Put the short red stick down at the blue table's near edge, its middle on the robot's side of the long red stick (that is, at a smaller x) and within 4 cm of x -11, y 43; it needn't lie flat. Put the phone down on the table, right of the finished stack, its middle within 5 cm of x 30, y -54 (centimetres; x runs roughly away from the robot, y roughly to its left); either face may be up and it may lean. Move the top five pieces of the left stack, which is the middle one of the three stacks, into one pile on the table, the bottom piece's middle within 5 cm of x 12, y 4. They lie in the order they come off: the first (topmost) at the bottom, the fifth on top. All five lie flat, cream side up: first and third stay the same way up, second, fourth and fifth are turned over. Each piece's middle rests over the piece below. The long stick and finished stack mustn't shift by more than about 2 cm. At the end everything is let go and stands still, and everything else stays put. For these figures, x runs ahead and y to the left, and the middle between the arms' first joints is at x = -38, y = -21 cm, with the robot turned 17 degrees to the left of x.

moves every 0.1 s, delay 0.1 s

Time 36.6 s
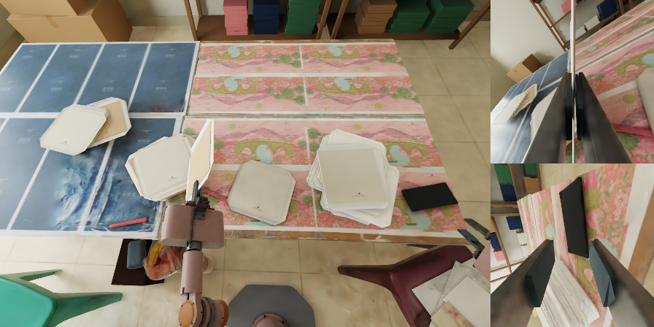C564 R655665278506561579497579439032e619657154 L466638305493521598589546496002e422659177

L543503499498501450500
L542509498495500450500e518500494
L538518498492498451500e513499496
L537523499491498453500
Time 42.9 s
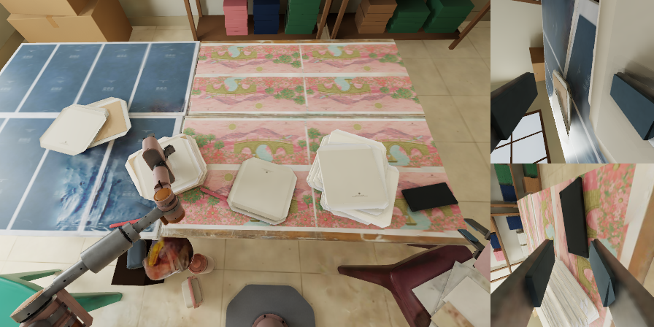C564 R655665278506561579497579439032e619657154 L415666353461542582518591462067e389630231

L509502485e506514487
L504501492
L501501497
hold
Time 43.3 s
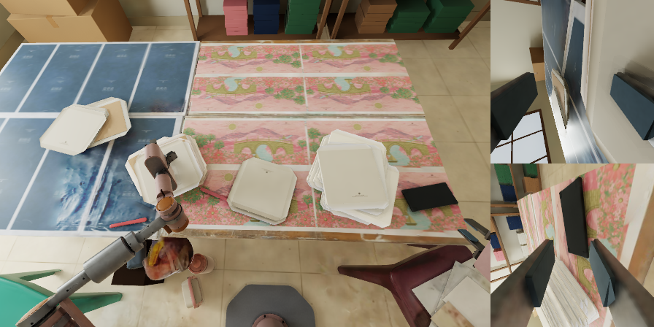C564 R655665278506561579497579439032e619657154 L416666349462542582518591462067e389634228

hold
L503500495
L506499490
L509500483
L512501478
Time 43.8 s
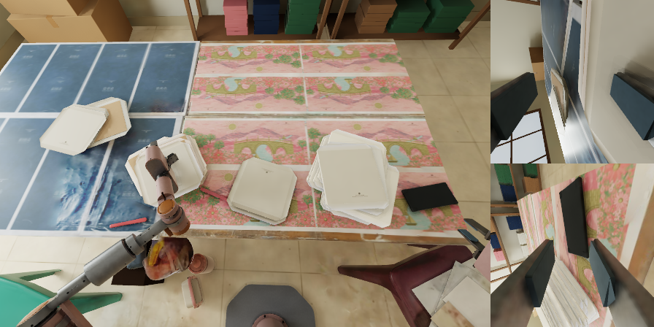C564 R655665278506561579497579439032e619657154 L418666346462543582518590461067e389635226

L510501481e505512487
L508501486e506511488
L504501492
L502501497
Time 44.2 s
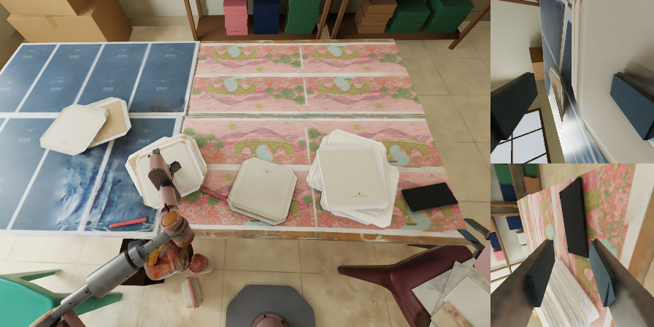C564 R655665278506561579497579439032e619657154 L421666339462542582518591462067e390638222

hold
hold
L503501495
L505501490
L509501483
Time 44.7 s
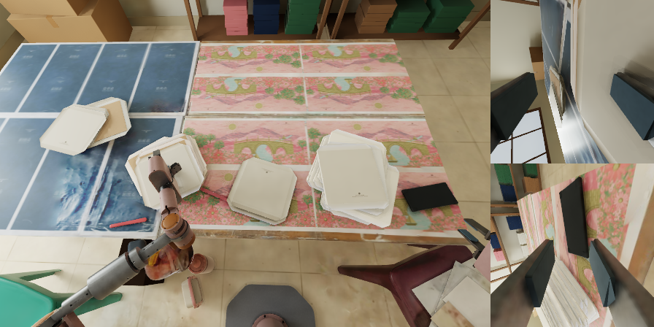C564 R655665278506561579497579439032e619657154 L422666337461542582518591462067e391639220

L512501479
L511501482e508511487
L509501486e509511488
L505501492
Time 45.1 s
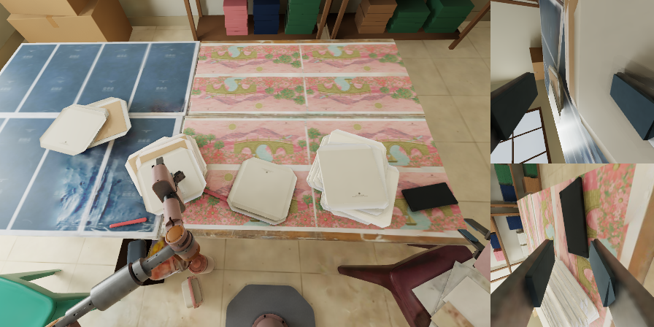C564 R655665278506561579497579439032e619657154 L426666330462542582518591462067e392642217

L502501497
hold
hold
L501500497
L503500495
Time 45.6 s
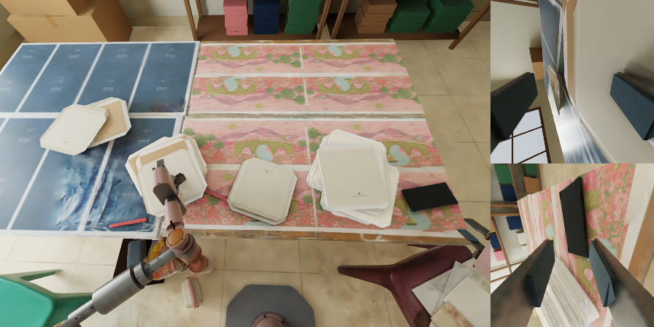C564 R655665278506561579497579439032e619657154 L426666329462542582518591462067e393643215

L505495492
L505489490
L513489476e509510486
L520492462e515516477
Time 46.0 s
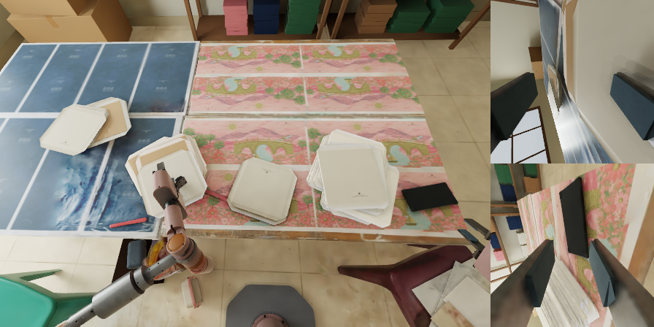C564 R655665278506561579497579439032e619657154 L428664324461543582518590461067e393645213

L526497452500500499496
L528499448
L528503449500500499492
L527506450500500500494e526519458
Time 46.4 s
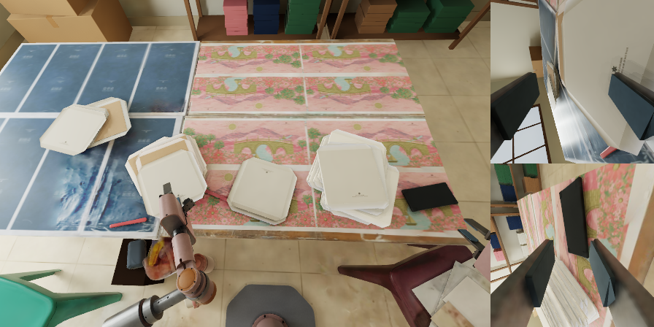C564 R655665278506561579497579439032e619657154 L438663304461543582518590461061e399651202

L517521469500500500490e521516458
L507536486500500499490
L501531495499500500491
L500520499500500501494e507504484
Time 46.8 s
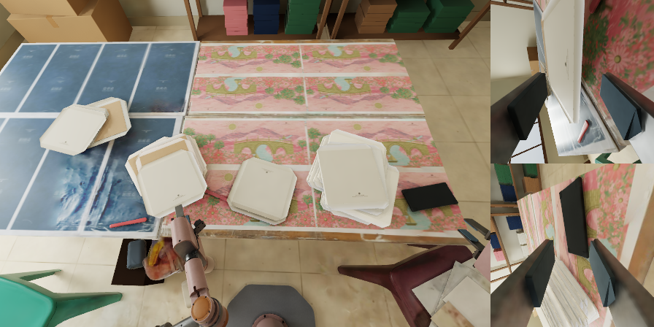C564 R655665278506561579497579439032e619657154 L444675292462544581519590460043e405656189

L499509500e508503487
L498503500
hold
hold
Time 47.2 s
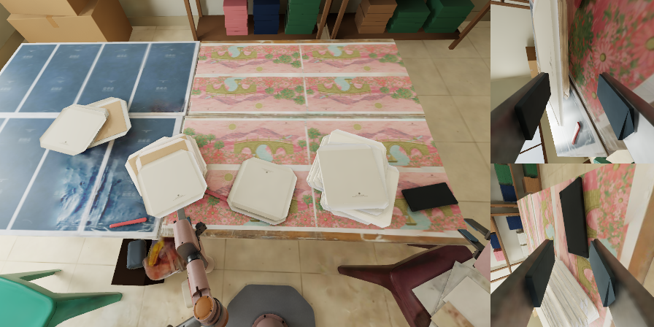C564 R655665278506561579497579439032e619657154 L444677292462543581519590461042e406657186

hold
L496499508
L493499515
L488499524
L485499529e501498513
L486499526e502498511
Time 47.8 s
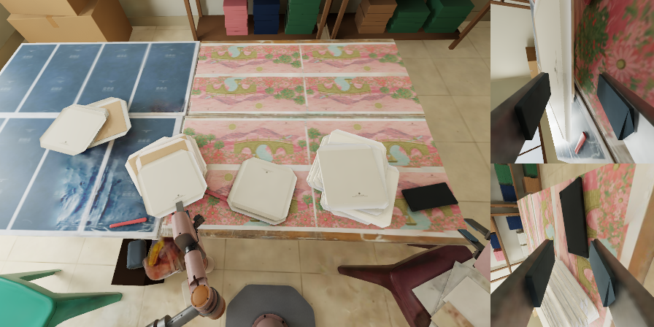C564 R655665278506561579497579439032e619657154 L441677299462543582519590461042e405656189

L488500520500498500500
L494495511503499502495
L498491505507500504495
L499487502510500506490
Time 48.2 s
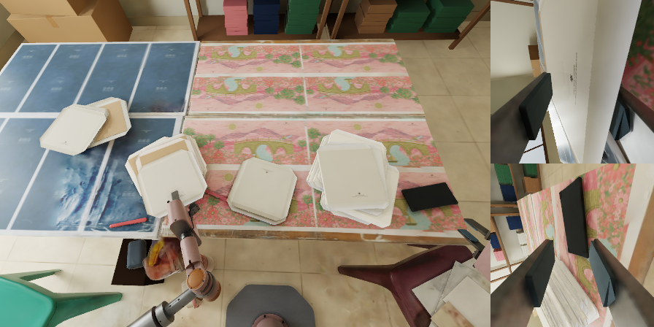C564 R655665278506561579497579439032e619657154 L437675307460540582518592464038e405655192

L499484501512500507490
L499486501509500505490
L500489501505500504490
L500486502504500503490
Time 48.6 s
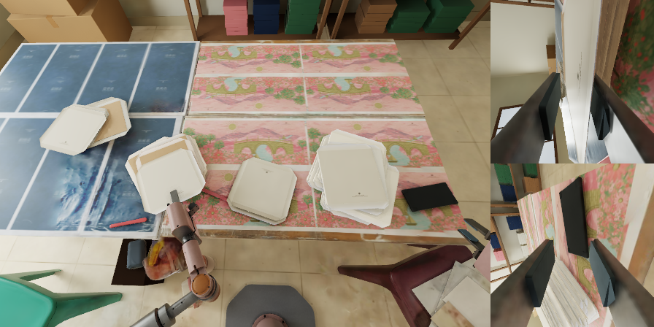C564 R655665278506561579497579439032e619657154 L437670307457525587511597478021e404655192

L500483501504500502490
L500482501503500501493
L500484500501500500495
L500491500500500500495e503501496
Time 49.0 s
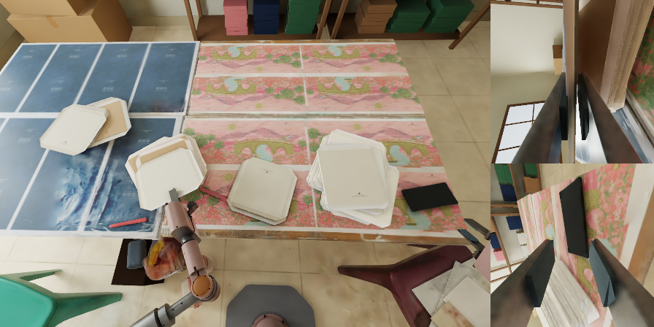C564 R655665278506561579497579439032e619657154 L437663308457520588509598482005e404655193

L500497500e503502495
hold
hold
hold
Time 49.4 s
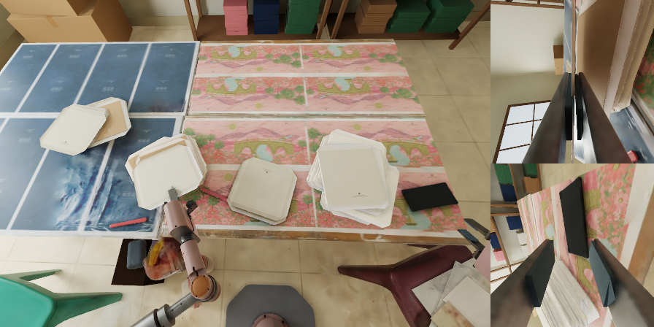C564 R655665278506561579497579439032e619657154 L437662308457520588509598482002e405655192

L508499500500503500505
L516499500499506500500
L534499499498512499500
L549499498498516499500
L561499498498520499500e506502495
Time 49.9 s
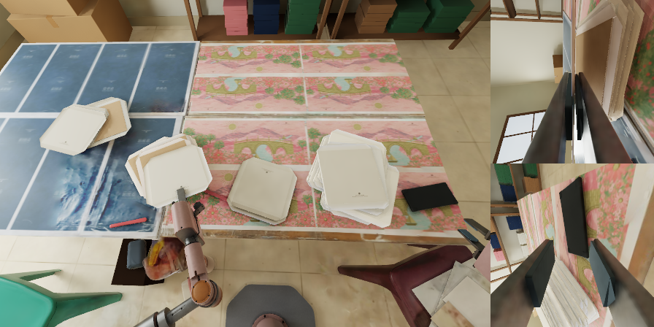C564 R655665278506561579497579439032e619657154 L447661307468522592507598479002e404655192

L568499498497523499500e508503495
L570499497496523499500
L570500497496523499500
L569505497497522499500e511502504
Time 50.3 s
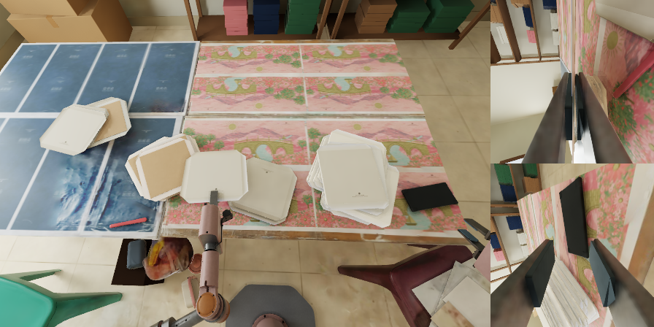C564 R655665278506561579497579439032e619657154 L475662305500527596499596473002e406656192

L568509497496522499500e515503502
L558515497495519499500
L547518498496515500500
L527517499498509500500e513504493
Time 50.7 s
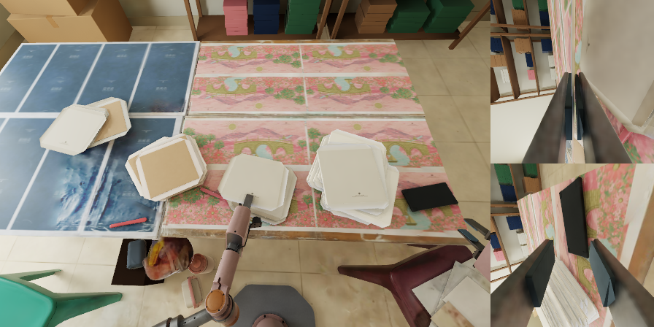C564 R655665278506561579497579439032e619657154 L501666303528533590490594468002e410656194

L509517499e515507479
L499515497496500501514
L497513495493499503507
L498514492489500503510e510502496
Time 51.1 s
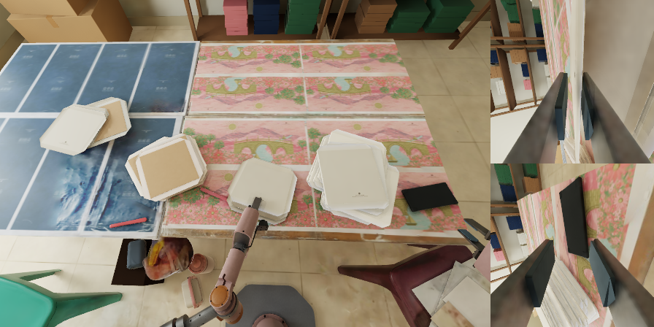C564 R655665278506561579497579439032e619657154 L506673302532538587486593465009e414657192

L497517489486500504511e512502496
L495512483489499501509
L494506478492500501506
L494501480496500501500
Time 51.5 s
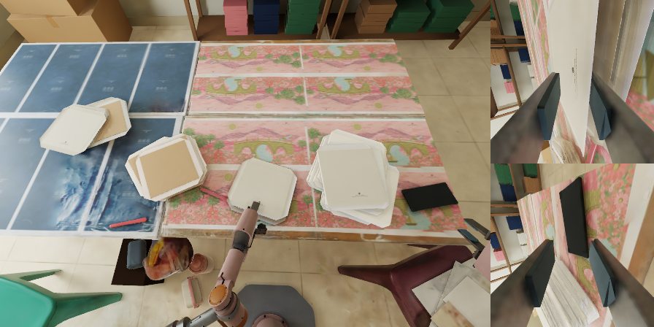C564 R655665278506561579497579439032e619657154 L504678297530552580482585451025e417658190

L495498483e506504474
L497499491e508503479
L499501497
hold
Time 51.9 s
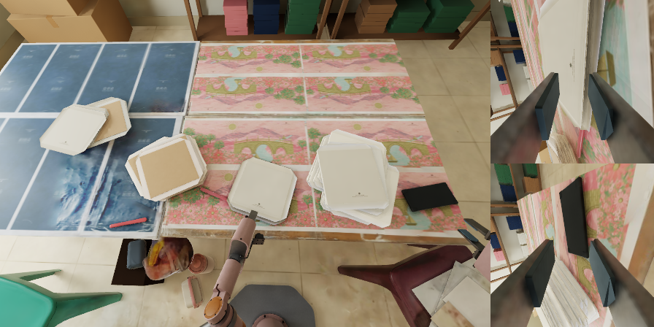C564 R655665278506561579497579439032e619657154 L502678291530554579481584449026e417659184

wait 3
L498492501
L496484503
L488469509500499500500
L481457514501497500500e504499513
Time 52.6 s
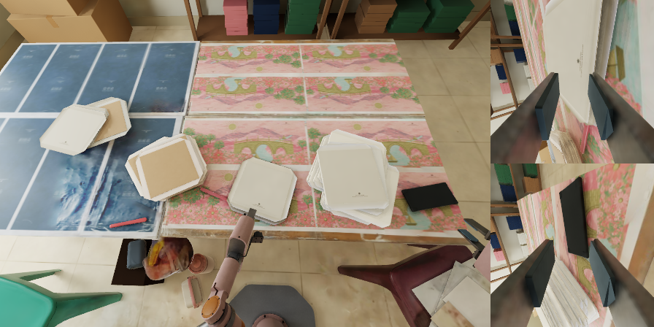C564 R655665278506561579497579439032e619657154 L501673292529555579481584449026e417658185

L465466525502492499508e503498511
L451480534502487499508
L444490539502485501508
L444495540503484501506
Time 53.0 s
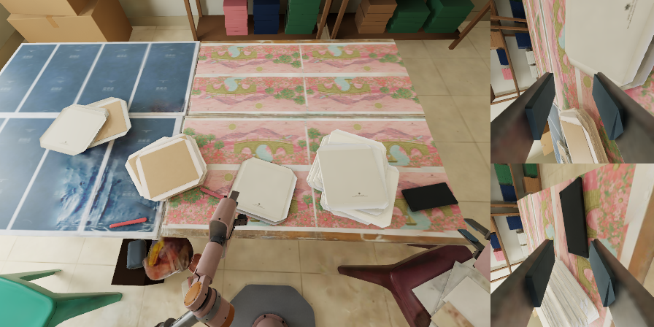C564 R655665278506561579497579439032e619657154 L485661303519552583488585449036e417658190

L443498539503484500509
L444498539502484500507e489494521
L444497539502484501508e489492525
L443496540503485502507
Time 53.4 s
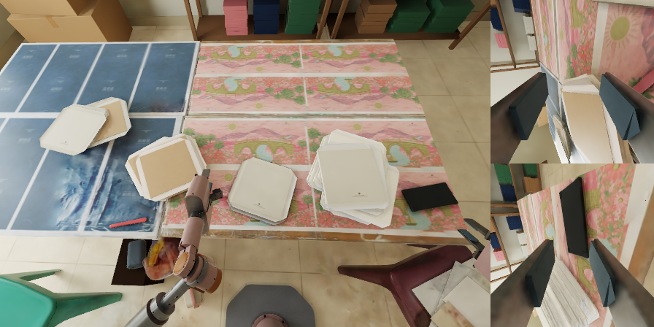C564 R655665278506561579497579439032e619657154 L463660321499549587501587451049e415656197

L443497539503485501509
L443498539502484501507
L443498539502484501508
L444498539503484501507
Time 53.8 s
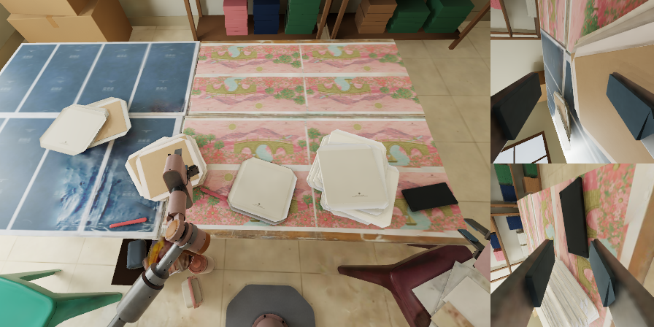C564 R655665278506561579497579439032e619657154 L439660338478546586511589455062e414652207

L449502535502487500506e493486528
L455508531501491500500e489486525
L469510522501496501500
L481511512
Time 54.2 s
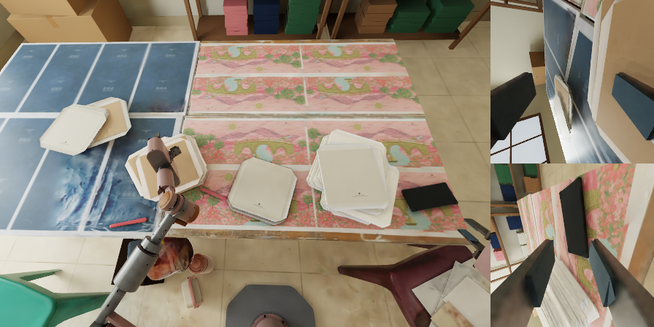C564 R655665278506561579497579439032e619657154 L420661352464544583518590460070e413647217

L491507505
L497503501
hold
hold
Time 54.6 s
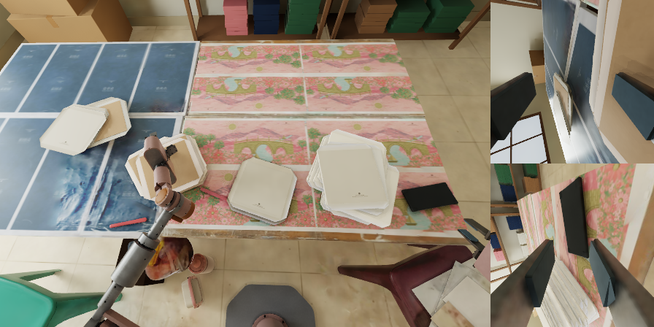C564 R655665278506561579497579439032e619657154 L417664355464543583518590460070e412647219

L500504500
L500508500
L500510500
L500511500
L502506494
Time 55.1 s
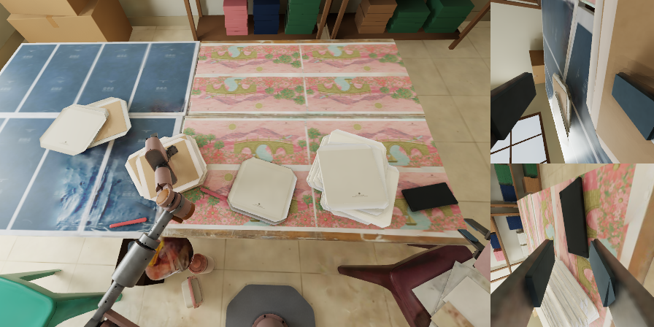C564 R655665278506561579497579439032e619657154 L417666355464543583518590461070e412647218

L505501489
L509501483
L511501478
L510501481
